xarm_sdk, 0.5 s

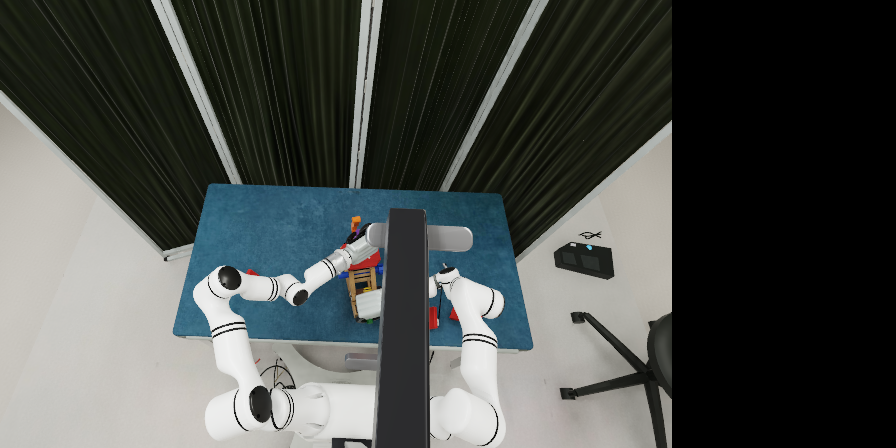R 287 -56 56, -24 -6 -97, -21 98 -1, 18, tips -9 81 131, -8 124 137, -15 90 84, -33 89 79, -52 94 76. L 514 -5 248, 85 18 -50, 21 -98 1, 15, tips -7 73 133, -5 113 140, 5 84 86, 23 85 82, 42 91 79. Camera -11 51 1268, 48 1 -88, 4 -100 1
right.set_servo_cartesian([286.6, -56.0, 55.7, -179.6, -14.5, -167.7])
right.set_gripper_position(152)
right.move_thumb(-9.4, 81.2, 130.8)
right.move_index(-7.8, 123.8, 137.3)
right.move_middle(-14.7, 89.7, 84.2)
right.move_ring(-32.5, 89.2, 79.3)
right.move_little(-51.7, 94.3, 76.4)
left.set_servo_cartesian([514.0, -5.4, 248.0, 179.2, -60.3, 13.0])
left.set_gripper_position(121)
left.move_thumb(-7.2, 73.1, 133.4)
left.move_index(-4.9, 112.6, 139.6)
left.move_middle(5.5, 83.6, 86.4)
left.move_ring(23.3, 84.8, 81.7)
left.move_little(41.9, 91.3, 79.1)

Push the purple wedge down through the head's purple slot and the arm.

right.set_gripper_position(0)
right.move_thumb(-9.4, 81.0, 130.8)
right.move_index(-7.8, 124.4, 137.5)
right.move_ring(-32.6, 89.1, 79.4)
left.set_servo_cartesian([512.9, -4.2, 239.0, 179.2, -60.2, 12.6])
left.set_gripper_position(0)
left.move_thumb(-7.1, 73.0, 133.5)
left.move_index(-4.9, 112.5, 139.6)
left.move_middle(5.5, 83.6, 86.6)
left.move_ring(23.4, 84.8, 81.9)
